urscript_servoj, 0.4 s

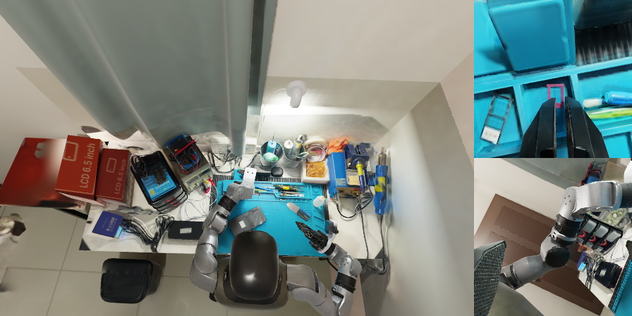R joints 19 -39 -33 -9 87 68 65, 168 -176 197, 52 82 25, 42 1 -91, 81. L joints -64 7 -26 40 -68 60 44, 376 7 19, 45 -9 -89, -18 -98 0, 5. Camera 3 40 1096, 43 2 -90, 5 -100 0
servoj([0.3390, -0.6848, -0.5825, -0.1638, 1.5120, 1.1792, 1.1369]) # right
rq_move(3) # right
servoj([-1.1226, 0.1272, -0.4590, 0.7049, -1.1830, 1.0459, 0.7727]) # left
rq_move(240) # left

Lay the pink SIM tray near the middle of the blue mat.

rq_move(0) # right
servoj([-1.1105, 0.1246, -0.4790, 0.7253, -1.1600, 1.0143, 0.7419]) # left
rq_move(243) # left
